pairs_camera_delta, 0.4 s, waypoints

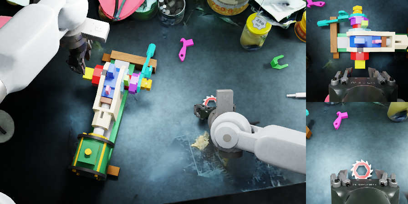R 178 8 1323, -1 -22 98, 100 -1 0, 74. L -182 -98 1189, 2 33 94, -23 92 -32, 43. Camera 1278, 0 -31 -95

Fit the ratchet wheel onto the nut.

R: position x=+2 y=+2 z=+4 rotation rx=-0.5 ry=+0.2 rz=+0.0 grip=-41 | L: position x=+0 y=+0 z=+0 rotation rx=+0.0 ry=-0.1 rz=+0.0 grip=-1
